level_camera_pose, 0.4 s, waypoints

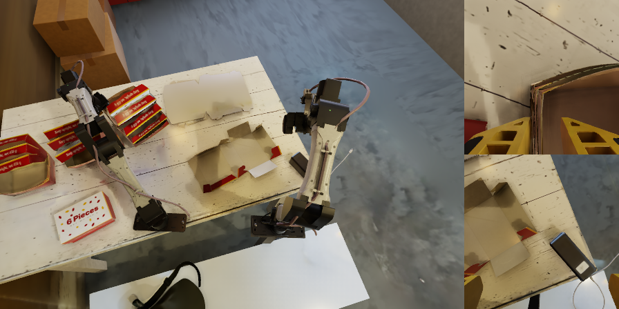R 251 685 457, 2 89 45, 100 0 -4, 94. L -555 878 671, -6 91 40, 70 -24 67, 20. Camera 989, 1 89 46, 100 -2 0
R563671364502589545600500496094 L361719418494591540570476567020

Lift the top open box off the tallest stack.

L361719418494591540570476567001
